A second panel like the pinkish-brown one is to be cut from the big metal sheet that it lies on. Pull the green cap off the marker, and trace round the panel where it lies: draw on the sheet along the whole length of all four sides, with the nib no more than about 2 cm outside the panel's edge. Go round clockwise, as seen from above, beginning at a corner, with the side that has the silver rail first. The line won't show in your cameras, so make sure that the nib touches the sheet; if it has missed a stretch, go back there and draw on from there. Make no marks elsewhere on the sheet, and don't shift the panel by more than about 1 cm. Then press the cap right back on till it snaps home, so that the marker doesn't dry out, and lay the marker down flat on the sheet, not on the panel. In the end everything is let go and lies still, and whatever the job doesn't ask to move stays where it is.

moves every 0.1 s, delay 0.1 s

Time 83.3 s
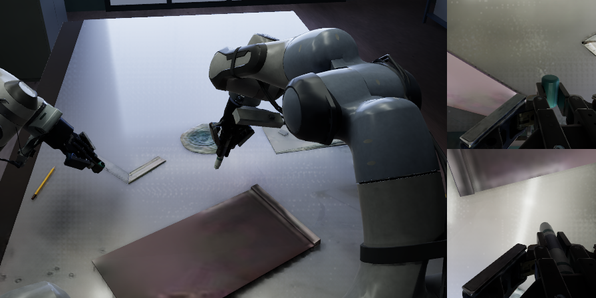C534 R498685520467594495413468462019e549587413 L417688508564576500499500600019e387591397

R450473489497510517490
R460477491498508514490
R460476491498508514490
R458474490497509515490
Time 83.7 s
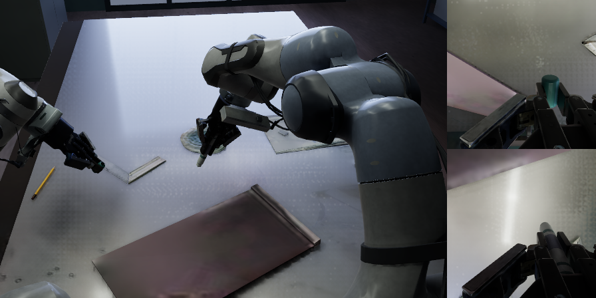C534 R486682517457590495415457469019e548586412 L417688508564576500499500600019e387591397

R452472489497510517490
R462475491497508514490
R461475491497508514490
R459473491497509515490
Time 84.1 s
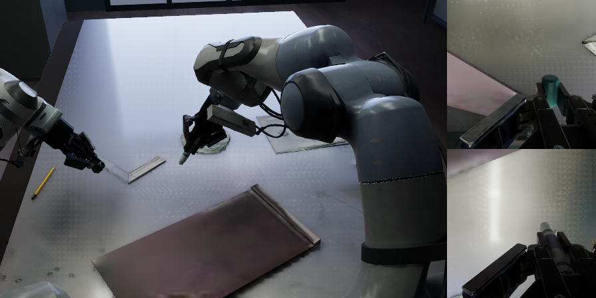C534 R475679515447585495418448476019e548585411 L417688508564576500499500600019e387591397

R453471491497511517490
R464475492497509514490
R463475491497509514490
R461473491497509515490
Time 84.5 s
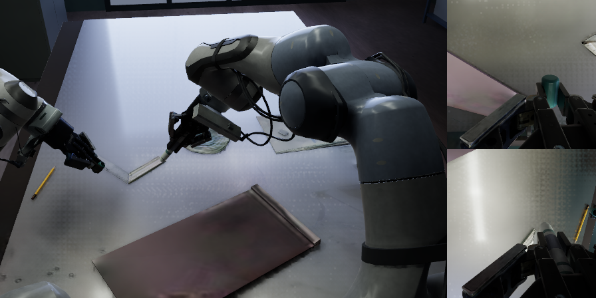C534 R464675512438578497423438483019e547584410 L417688508564576500499500600019e387591397

R455471491497510516490
R465474492497508513490
R464477492497508513490
R462479494497509513490
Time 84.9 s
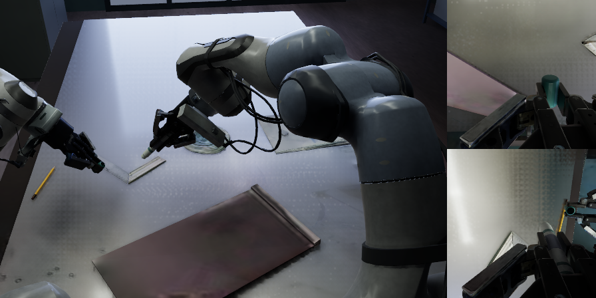C534 R452671509429570499430429491019e545583409 L417688508564576500499500600019e387591397

R460481494497509513490
R462489496498507510490
R467496499499505507490
R472500503499504506490
